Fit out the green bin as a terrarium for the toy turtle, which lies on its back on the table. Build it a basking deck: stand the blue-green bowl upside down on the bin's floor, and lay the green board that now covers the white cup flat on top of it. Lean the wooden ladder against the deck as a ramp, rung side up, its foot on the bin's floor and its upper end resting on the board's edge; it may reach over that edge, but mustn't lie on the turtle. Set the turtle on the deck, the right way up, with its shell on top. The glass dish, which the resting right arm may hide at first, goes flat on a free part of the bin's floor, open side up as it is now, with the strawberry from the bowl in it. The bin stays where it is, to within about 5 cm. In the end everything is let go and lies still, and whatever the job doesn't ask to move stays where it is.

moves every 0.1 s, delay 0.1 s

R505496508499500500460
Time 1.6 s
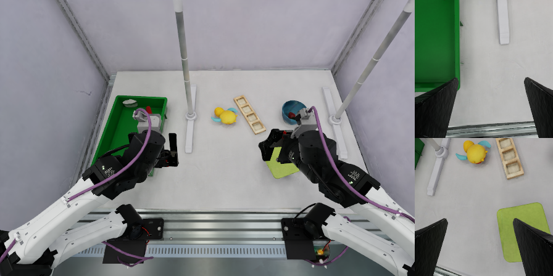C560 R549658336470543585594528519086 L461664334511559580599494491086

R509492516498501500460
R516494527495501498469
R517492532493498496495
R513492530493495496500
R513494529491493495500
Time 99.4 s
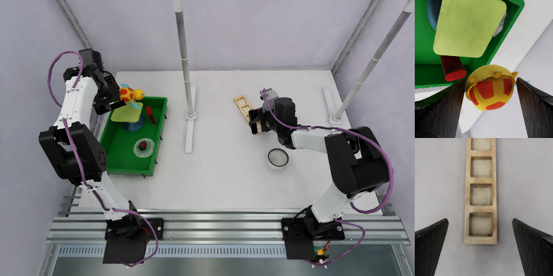C560 R549697386467552579592499539084 L411669393480590538459457580065

L489518497488488486490
L493524492489490488490
L498526485489492491490
L503525484490493492490
L504527484490494493490
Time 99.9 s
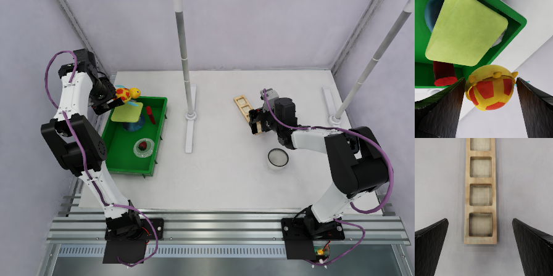C560 R550698386467552579592500539084 L407673397486594532446466577065

L503530484489495493490
L502528484490496494490
L501525486492496495490
L501523487493497496490
L502523488494497497490
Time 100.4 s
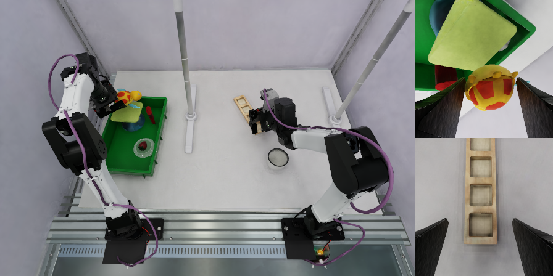C560 R550698386467552579592500538084 L407678396489595529443470577065

L502522490494498497490
L502520489494498497490
L502516489494498497490
L502515488494498497490
L502515486493498497490
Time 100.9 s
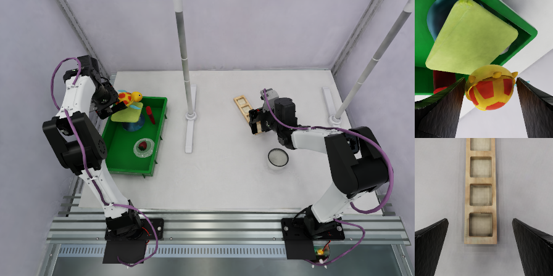C560 R550698386467552579592500538084 L407680397489595530443469576065

L503515486493498497490
L503515485493498497490
L502513487493498497490
L501509489495499498490
L501504493496499499490
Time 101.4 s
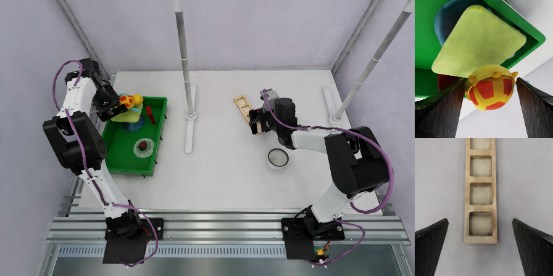C560 R550698385467552579592500538084 L407683395490596526441473576065

L501502495
L501501497
hold
hold
L500499502
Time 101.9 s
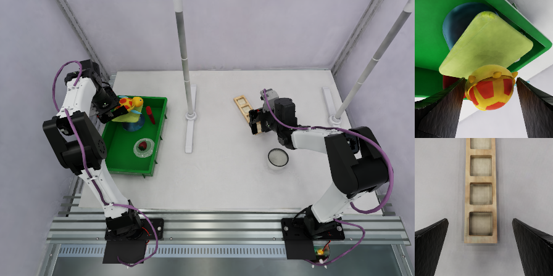C560 R550698385467552579592500538084 L407684393491597523440476577065

L500498502
L500498502
L500497503
L500497502
L500498502
L500497502
R498505506 L497501502
R495511510 L494504503
R492520517 L494507503
R489529524 L495510503
R488525527 L495508503
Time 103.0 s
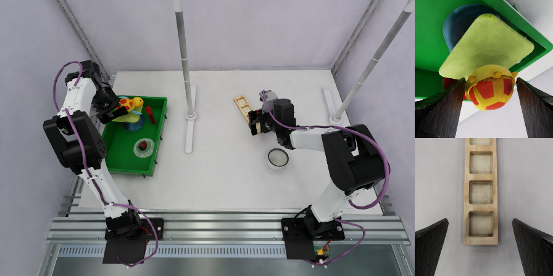C560 R549702386467555577592500539084 L407685393491597523440476577065

R489515527504499502500 L497507501
R491501523506500502500 L498507499
R493495519506500502500 L498507498
R495496514505500502500 L498507498
R495496513504500502500 L498508497
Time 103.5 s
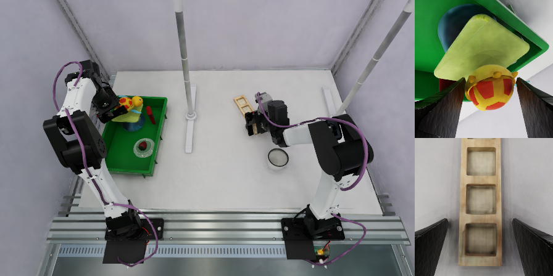C560 R547709390467555577592500539084 L406685394490597524440475576065

R495497512504500501500 L499507497499501500514
R495498511503500501500 L499505498500501500507
R496498509 L500501500500501500517
R497498506 L500499500500501500507
R498498503501500501460 L500484501502501501507
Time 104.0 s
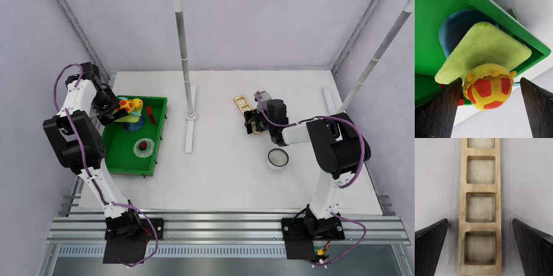C560 R547708392467553578592500539084 L406687394490597524440475576078

R499499501500500500460 L500469502505500501500
R499501500500500500460 L500464503506500502500
R499501500500500500460 L502451501506501502500
R500502500500500500460 L504442496506502502500
R500501500499500500460 L515446488505507504500
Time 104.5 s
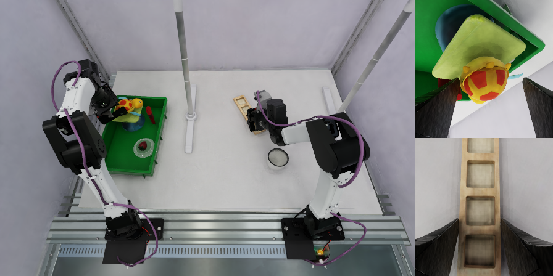C560 R546708393466552579592500539054 L405682395490596526441473576082

L526456480503512506500
L537466473502516508500
L546475471501519509500
R501501498 L539483475500517509500
R500489500501500500490 L536485478501516509500
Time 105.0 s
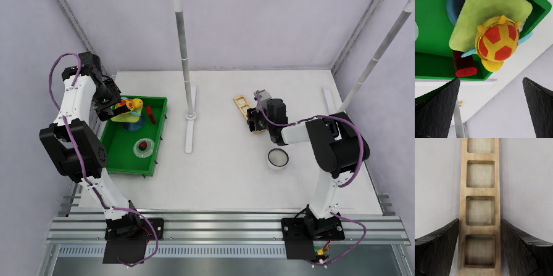C560 R546708394466552579592500539054 L418672388490595530457469585082

R500477501503500501490 L533486480501516509500
R500472501504500501490 L531487481501514509500
R500463500505499501490 L535485482502516509500
R500455501506499502490 L536485481502517509500
R500455501506499502490 L530486481502515508500
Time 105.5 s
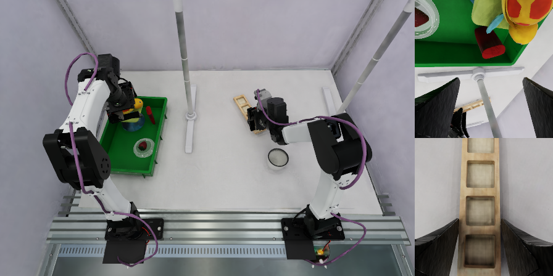C560 R546705393466552579592500539054 L430672383489595530476468591082

R494461491506497502490 L532486481501516508500
R489470478505495502490 L533486480501517508500
R488479474504494501490 L529488481501515507500
R482483466503493501490 L528486481501515507500
R478484465504493501490 L525484482501514507500
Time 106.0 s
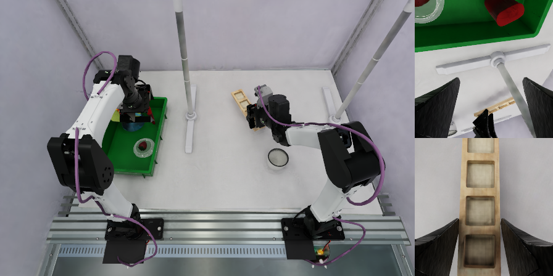C560 R543695389463547580591500543054 L444670378491594533498467594082

R474482461505493502490 L526482483502515507500
R471482461506493502490 L528480484502516507500
R472482465507494502490 L527478485503516506500
R473483469508496502490 L525476487504515506500
R484486480507499502490 L516477491504511505500
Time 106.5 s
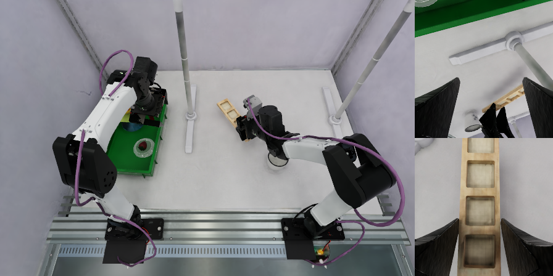C560 R529693375452546575584500554054 L456670373493594532519470593082

R483485482508499502490 L515481492503511505500
R481484483509499503490 L516485492502512505500
R473483478510497503490 L521489490501514506500
R480483483509498503490 L517491492501512505500
R478482489509498503490 L515492493501512505500
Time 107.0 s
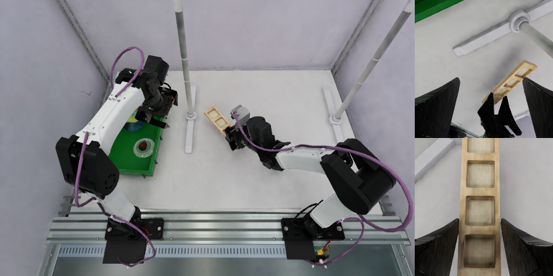C560 R518692365445543572579497561054 L464667369495594534535470589082

R476482495510499502490 L513493495500512505500
R467482494511498502490 L516492495500514505500
R468484496510497502490 L515492495501512505500
R466485504510497501490 L513494495501512504500
R466484511511497500490 L510496495500512504500
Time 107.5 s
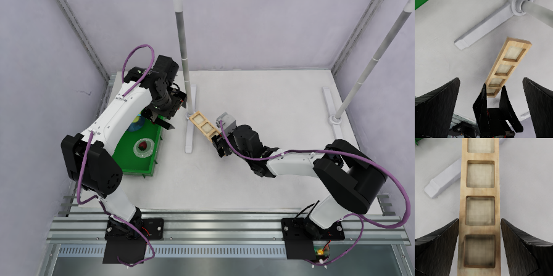C560 R505691359440539570574494567054 L470667367497594533549472583082

R460484513512496499490 L509497497500513504500
R469485510511496499490 L508496498500511504500
R474486510510497498490 L506499498500509503500
R479487513510498497490 L503500498500507502500
R478487515509498497490 L501502498500505502500
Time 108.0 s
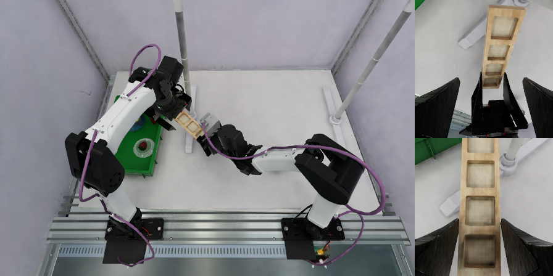C560 R492689361435535568569488572054 L472668367498595533559475577082

R481490512508498497490 L501503498499505502500
R487493509506499496490 L501505499499504502500
R493496507505499496490 L501505499499503501500
R494496505504500496490 L501507500
R495497503504500496490 L501508501
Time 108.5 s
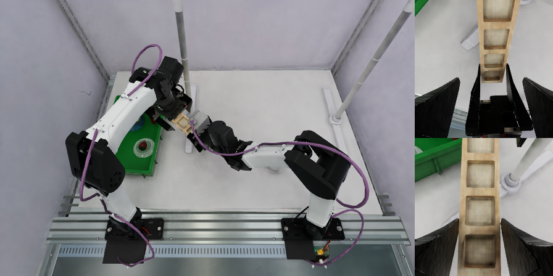C560 R484687364433532567566483573054 L472669366498595532563477574082

R494497502504500496490 L502509502
R494496501503500496490 L502509503
R494496502503500496490 L502509504
R497496503503501497490 L501507503
R500497503503501497490 L501505503
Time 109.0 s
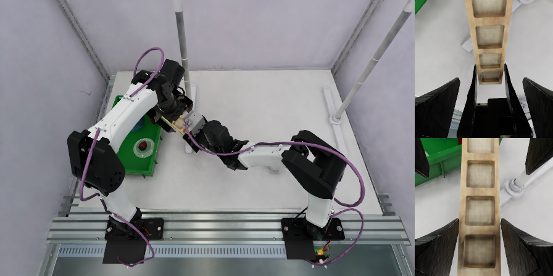C560 R480686364433533566564481574054 L472672366498595531564477573082

R503499503503502497490 L501503502
R503499504503502497490 L501502502
R503498504503502498490 L500502501
R503498504503501498490
R502497503
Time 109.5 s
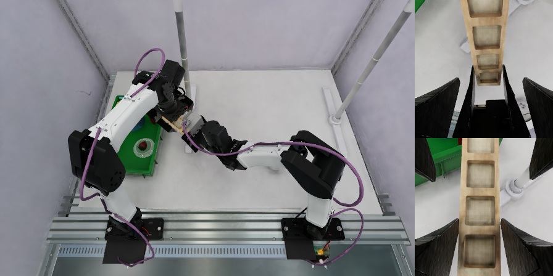C560 R480686364433533567564480574054 L472673367498595532564477573082

R502497503
R501497502
R500498501
R500498501
R500498501
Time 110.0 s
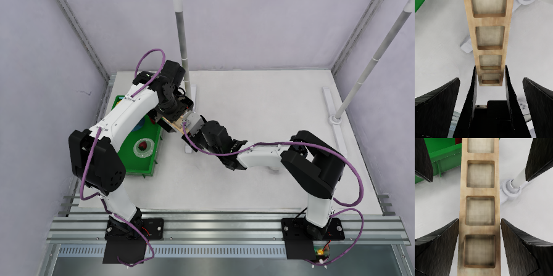C560 R481686364434533568564477573054 L472673367498595532565477573082

R500498501
hold
hold
R500498500
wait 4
L499505503
L498510505
L497519508
L497523511
L499521511
L501517511
L502512510503501499500
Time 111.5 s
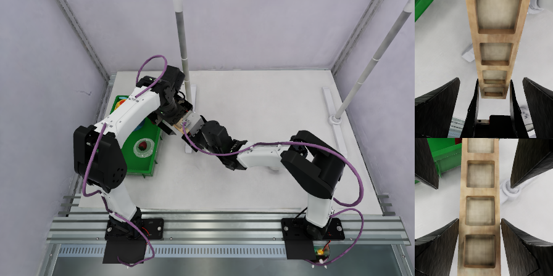C560 R481686364434533568564477573054 L471681369497595530564479574082

L502510509503501499500
L501509508
L501506507
L501506506
L501506505
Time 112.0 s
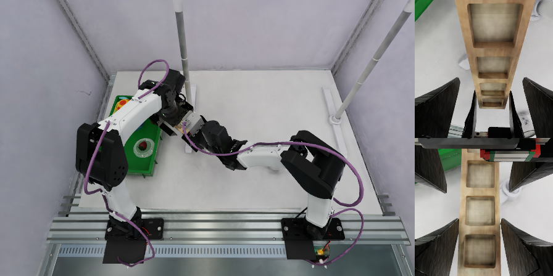C560 R481686364434533568564477573054 L471685371497595531564478574082

L500508505
L500506504
L500503503
L501500502
hold
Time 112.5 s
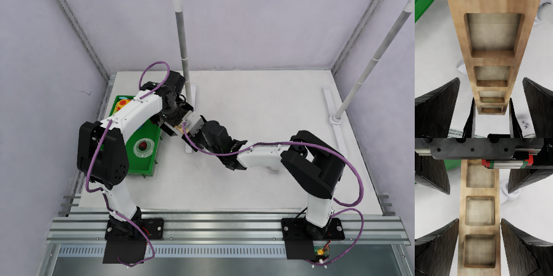C560 R481686364434533568564477573054 L471687372497595532564477574082

hold
hold
hold
hold
hold
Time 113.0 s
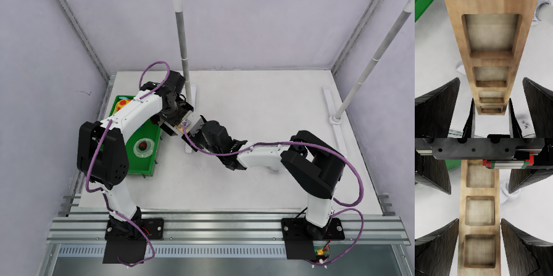C560 R481686364434533568564477573054 L471687372497595532564477573082

L500500500500500499460
L501500500500500499460
L501500500500500499460
L500500500500500500460
L500499500500500500460
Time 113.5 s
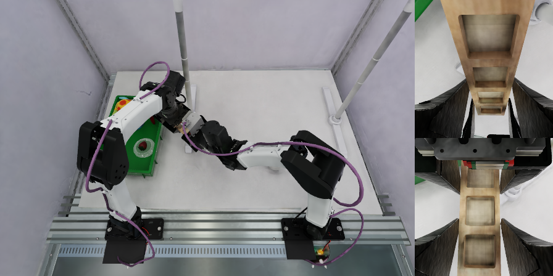C560 R481686364434533568564477573054 L471687372498595532564477573054

L500499500500500500460
hold
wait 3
R500500501500501500514
R500500501500501500510
R500500501500501500510
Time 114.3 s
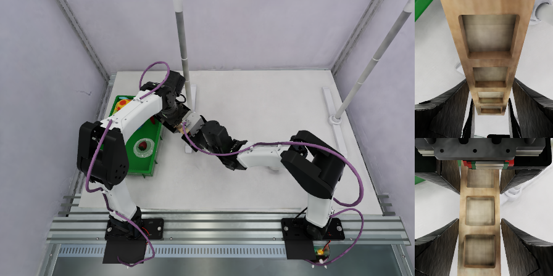C560 R480686364434532568564477573064 L471687372498595532564477573054

hold
R501502500
R501502500
R501502500499500499509
R501502499499500499509
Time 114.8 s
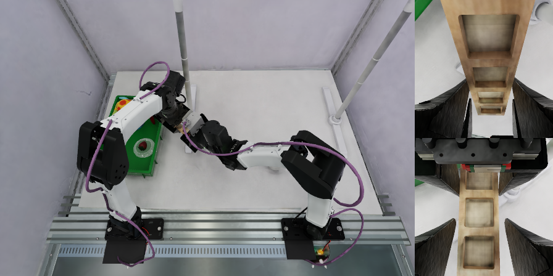C560 R480685364434532568564477573065 L471687372498595532564477573054

R508496493499500500507
R514491487
R523489479
R528493473
R535500474498500498500 L497491506501500500490
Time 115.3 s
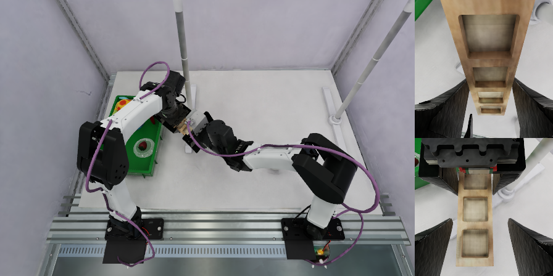C560 R484679362433528569565478572072 L471687372498595532564477573054

R539505477497501496500 L494482512503500499490
R529511485496501496500 L494481513504500499490
R526511491496500495500 L493478514507501504490
R525514494496499495500 L492478510509502509490
R525519493495498494500 L481473512511503513490
